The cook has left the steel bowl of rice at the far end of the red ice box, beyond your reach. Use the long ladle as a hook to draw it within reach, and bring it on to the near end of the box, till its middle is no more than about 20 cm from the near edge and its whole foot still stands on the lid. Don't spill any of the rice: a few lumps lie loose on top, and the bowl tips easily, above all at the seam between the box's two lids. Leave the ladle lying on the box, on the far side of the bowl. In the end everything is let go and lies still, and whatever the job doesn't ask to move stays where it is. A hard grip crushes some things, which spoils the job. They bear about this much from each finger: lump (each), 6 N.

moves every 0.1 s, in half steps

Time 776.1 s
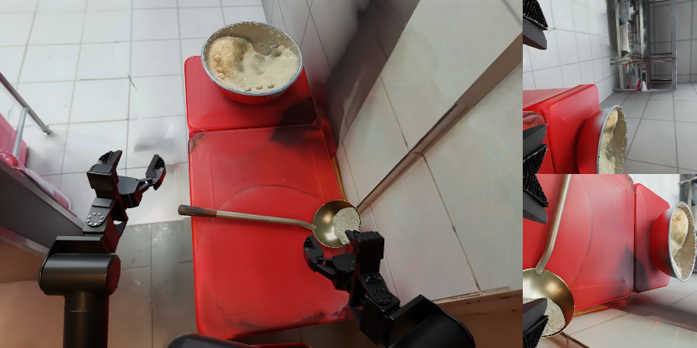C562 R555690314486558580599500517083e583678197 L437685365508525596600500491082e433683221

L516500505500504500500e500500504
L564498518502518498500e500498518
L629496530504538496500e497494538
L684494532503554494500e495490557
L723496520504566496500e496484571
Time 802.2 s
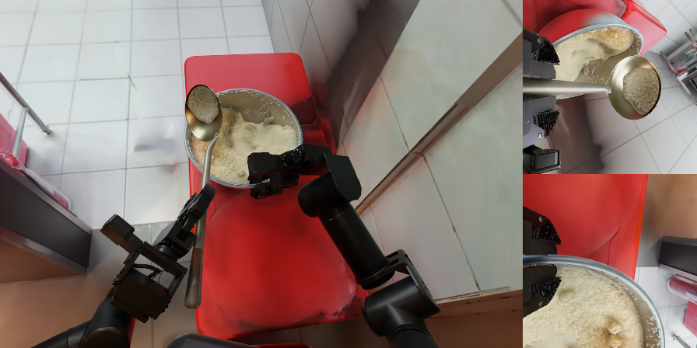C562 R510710349451586508483481597011e578664266 L482673331535525590552415503020e392661223

R505494447499496506490
R505494445496496504490
R507496445496496504490
R507496445497496506490
R507496445497498506490e535508465
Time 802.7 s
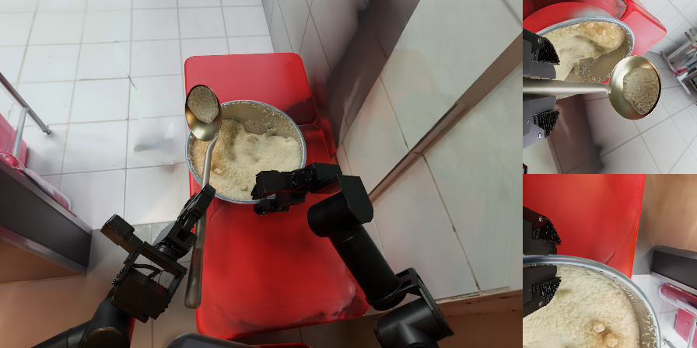C562 R513709337447584507482481597011e585668257 L482673331535525590552415503020e392661223

R507496445e535506467
R507496447498496502490
R505496447498496504490
R507496445497496506490
R507496443497496506490
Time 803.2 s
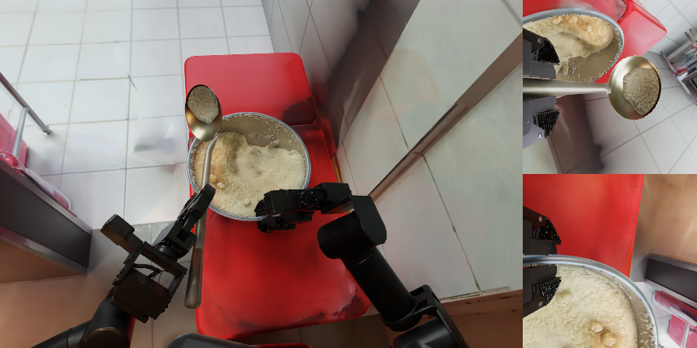C562 R515709325444583505481481596011e592669248 L482673331535525590552415503020e392661223

R507496445496496504490
R507496445496498504490
R507496445497498506490
R507496445499496506490
R507494447
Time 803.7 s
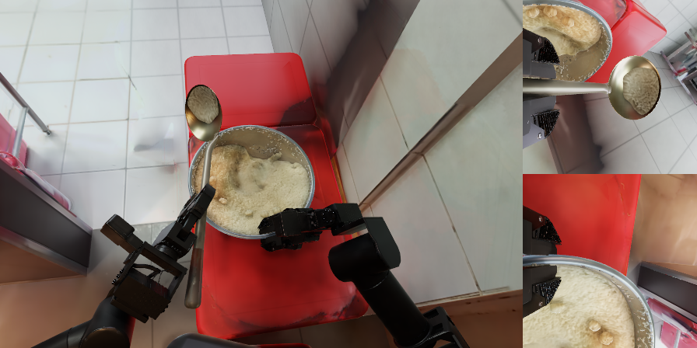C562 R517709313441580504481482596012e598670238 L482673331535525590552415503020e392661223

R509494445498498504490
R509494447496498504490
R509494447
R509494449498496502490 L501502508498500504490
R509494447 L499504516499502508490
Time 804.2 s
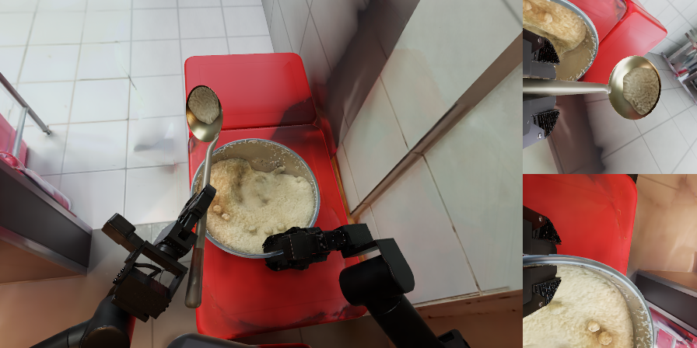C562 R520709301439579502481483597012e603669227 L482674332535527590554416504020e392661225

R509494447498498504490 L497506534501504516490
R509494445 L494510549500506524490
R509494447498496502490 L494510563501508530490
R509494447 L494506571501508534490
R509494447498498502490 L495508575501508536490
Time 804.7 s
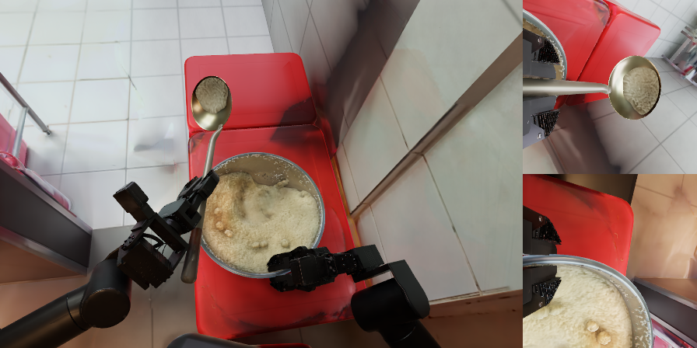C562 R523709288438578501480483597012e608666216 L482678345534536587573432500020e393658236

R509494447496498504490 L497510573501510536490
R511494447 L496512571501508536490
R511494447 L495510573501508536490
R511494447498496502490 L497510573499510534490
R509494449 L495510575499508534490
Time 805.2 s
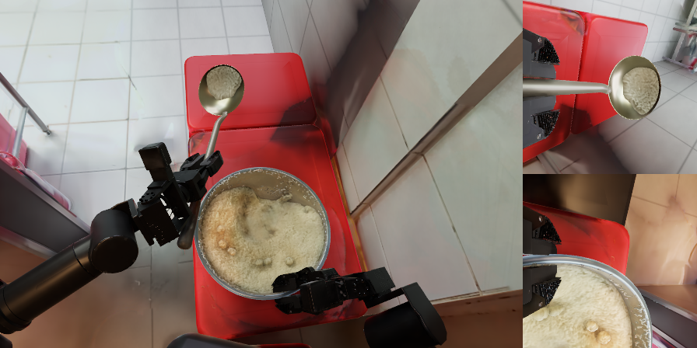C562 R526709276436577499480485597012e611661204 L482682362529547584591458492020e398653252

R509494449 L495512575501508536490
R511494449498498502490 L499514572501508536490
R512492451 L502526566497506532490
R510492453498496502490 L508536562495506529490
R505492467 L506528544496504518490
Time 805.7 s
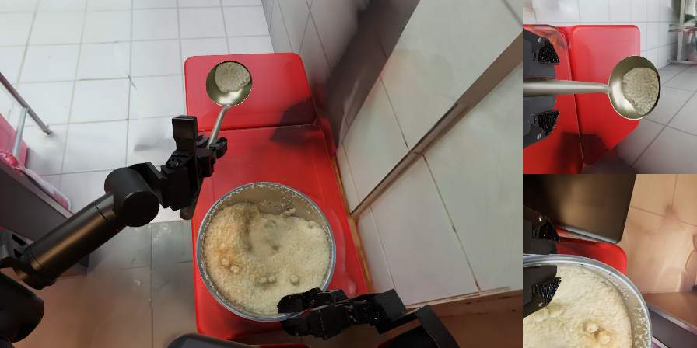C562 R529709265435576497479486597012e613655192 L483690377521556580598484486020e409648267

R503492472 L505534538495502514490
R505492469500498504490 L508548539493502517490
R505492465 L511554537491502517490
R505492467 L509554533493500515490
R505492469 L505558532495500512490
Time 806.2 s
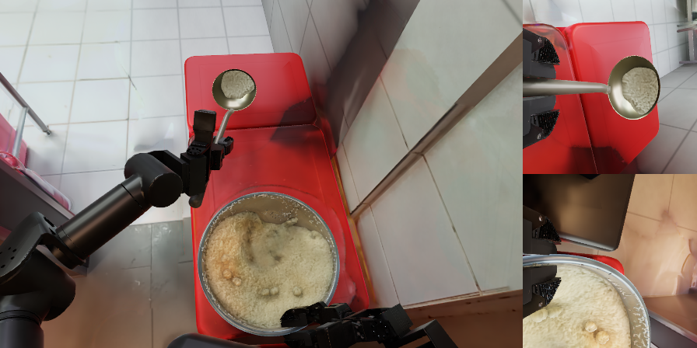C562 R530709258434575496479486597012e613650185 L486702386515562577599496484020e421646274

R504492478 L502550522495500509490
R503492484 L499552516497500506490
R501492488 L496560518
R499492494 L495544509
R498492502500498502523 L492548503
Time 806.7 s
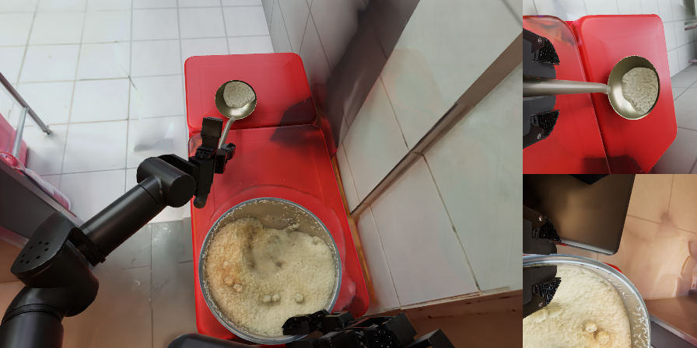C562 R531708254434575496479487597013e612647181 L487715390514564575599499483020e429648276

R499490506500498502523 L495548511
R501492508502498500520 L494546505
R503496514504500498509e492512501 L494542499
R501494514e490514501 L492542499
R501494516 L492542497
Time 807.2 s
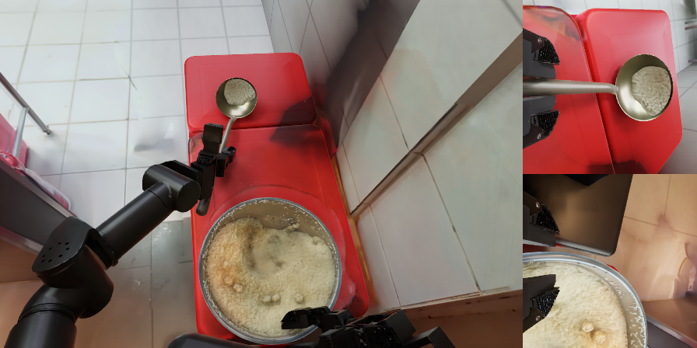C562 R530708255433574495478487597034e611649182 L487724391514564576599498483020e435650276

R501494514 L492532497
R503496510 L492526497
R503496508 L492522499
R505496508 L492522497
R505496508 L492524497
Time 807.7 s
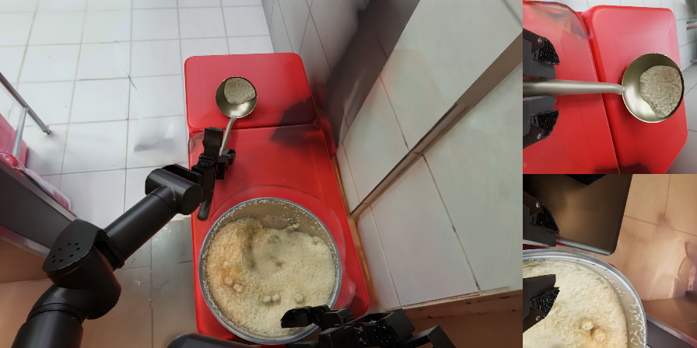C562 R530707255433574495478487597034e611650182 L487728392514564576599498483020e438651276

R503496508 L492520497
R503496506 L493518495
R502498504 L494518497
L492516497
L492512497
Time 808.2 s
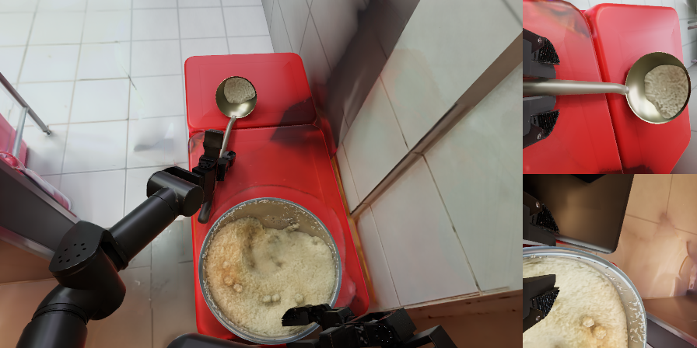C562 R531707256434575496478486597034e611650182 L487730391514564576599498483020e440652276

L492510497
L492508497
L492508497
L492508497
L494508497
L494506497
L496504498
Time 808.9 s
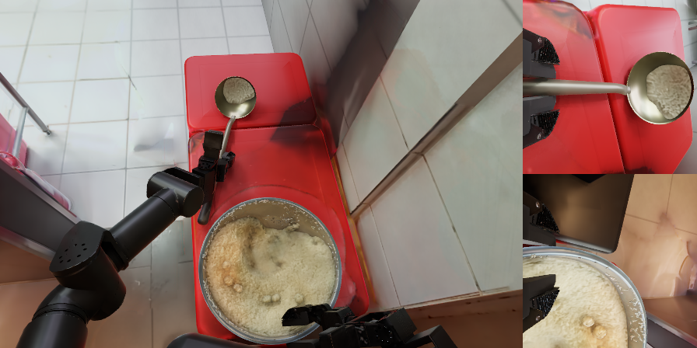C562 R531707256434575496478486597034e611650182 L487731391513564576599499483020e440652275

hold
hold
hold
hold
R502498500 L500500500500500500530
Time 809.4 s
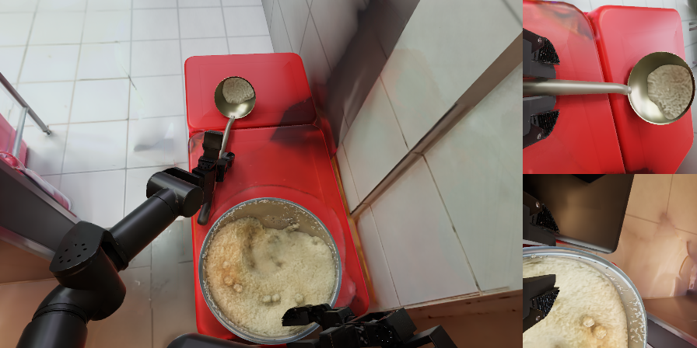C562 R531707256434575496478486597034e611649182 L486731391513564575599499484021e440652275

R504494498 L500502500500500500530
R510486497 L500500500500500500527
R518478496 L502498500500500500512
R526466502 L504496500
R529456505 L502494500
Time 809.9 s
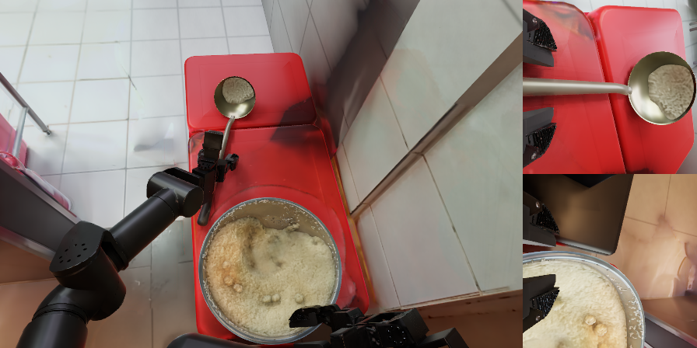C562 R535701255433574495478487597034e611648180 L486731391513565575599499484049e439652275

R523442514 L500480500
R520434520 L496468502
R512454517e497514508 L496474504
R504454520e502514518 L494456505
R500442520 L490436501
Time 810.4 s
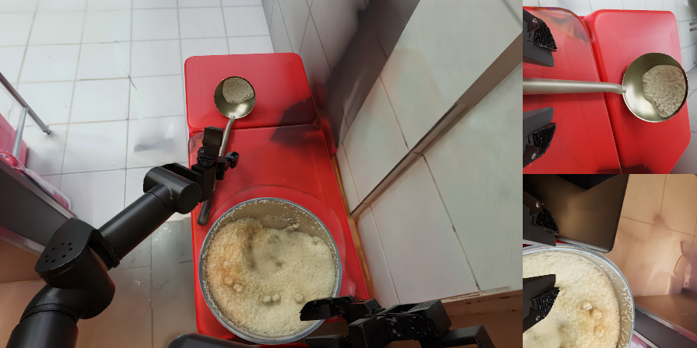C562 R538688259433574495479487597034e611649182 L486724390513565575599500484049e435650276

R500454518 L487430507
R501476512 L488450505
R500488504 L492470501
R500490504e517484511 L492474503
R498492502e521480510 L494476503
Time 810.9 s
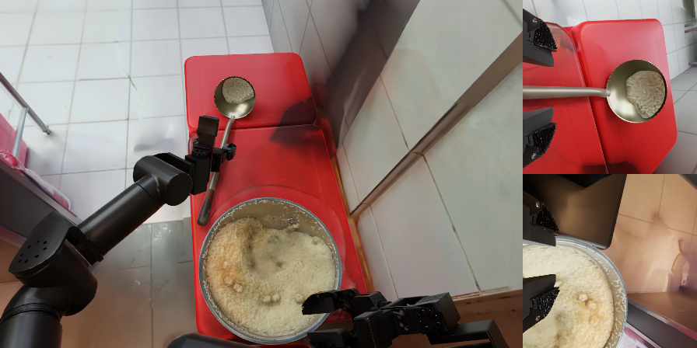C562 R538683261433574496478486597034e614649186 L484714390513565575599499484049e428647276

R500496502 L494480503
L494482503
L494484503
L494482503
L494484503
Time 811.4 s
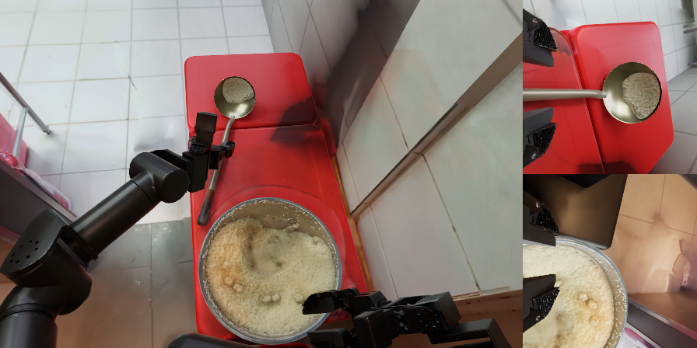C562 R538682261434575496478486597034e615648186 L483711390513565575599499484049e426646276

Re510488503 L496488504
Re508488501 L496494502
L498498502
hold
hold
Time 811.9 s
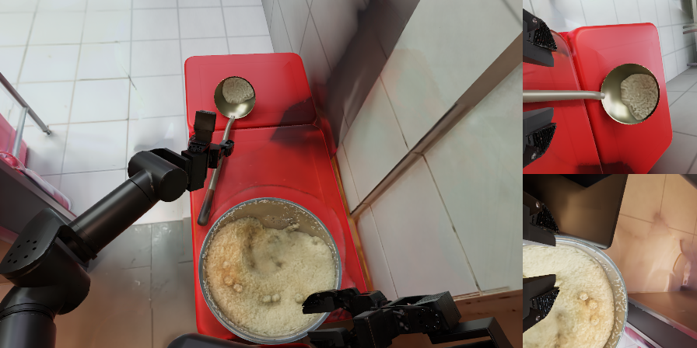C562 R538682261434575496478486597034e616647187 L482710391513565575599499484049e426646276

hold
hold
hold
hold
hold
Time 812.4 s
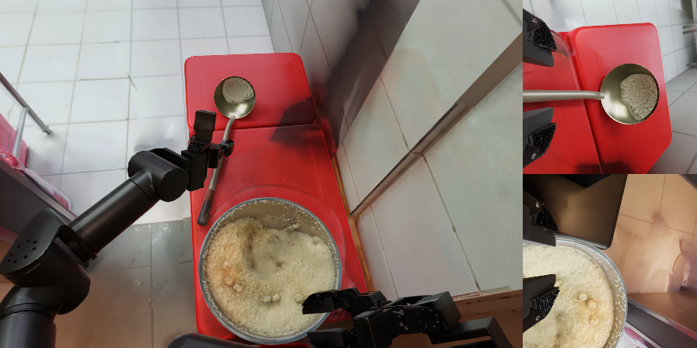C562 R538682261434575496478486597034e616647187 L482710391513565575599499484049e426646277

hold
hold
hold
hold
hold
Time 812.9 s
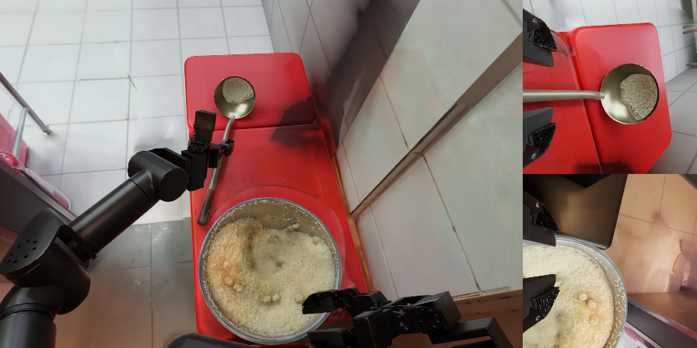C562 R538682261434575496478486597034e616647187 L482710391513564575599499484049e426646277

hold
hold
hold
hold
hold
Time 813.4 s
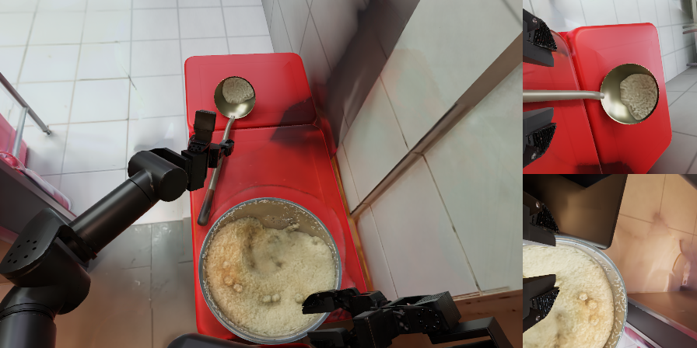C562 R538682261434575496478486597034e616647187 L482710391513564575599499484049e426646277

done
